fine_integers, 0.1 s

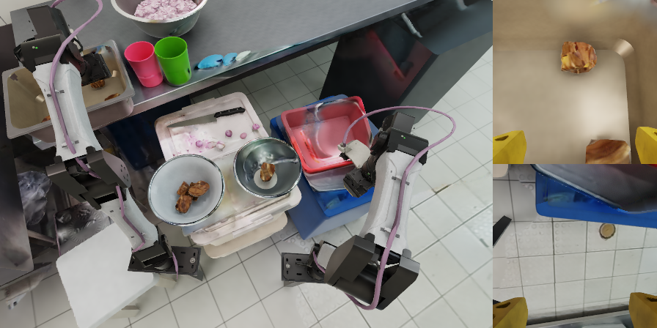R 211 -330 182, 15 -13 -98, 56 -80 19, 60. L 421 441 321, 54 35 -76, 53 -85 -1, 66. Camera -100 -28 840, 46 3 -88, 6 -100 0
21111,-33038,18155,28288,8980,1511,6024,42107,44053,32051,-26648,-7587,-9753,6612

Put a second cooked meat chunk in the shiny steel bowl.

21103,-33016,18152,28294,8981,1512,5976,43410,44678,31213,-26746,-7337,-9938,6704
